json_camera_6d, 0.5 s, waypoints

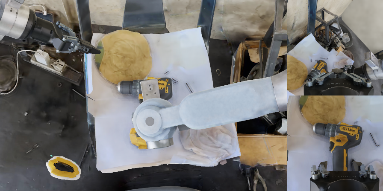R 24 56 1231, 0 2 100, 99 -16 1, 67. L -111 -106 1054, 79 27 55, 33 57 -75, 0. Camera 1291, 0 -25 -97
{"right": {"position": [0.024, 0.056, 1.231], "rotation": [-0.158, -0.987, 0.017, 0.987, -0.158, 0.008], "gripper": 0.067}, "left": {"position": [-0.111, -0.106, 1.054], "rotation": [0.517, -0.774, -0.366, 0.328, 0.574, -0.750], "gripper": 0.000}}

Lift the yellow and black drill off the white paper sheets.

{"right": {"position": [0.024, 0.059, 1.228], "rotation": [-0.156, -0.988, 0.009, 0.988, -0.156, 0.017], "gripper": 0.066}, "left": {"position": [-0.111, -0.106, 1.053], "rotation": [0.515, -0.775, -0.366, 0.329, 0.573, -0.750], "gripper": 0.000}}
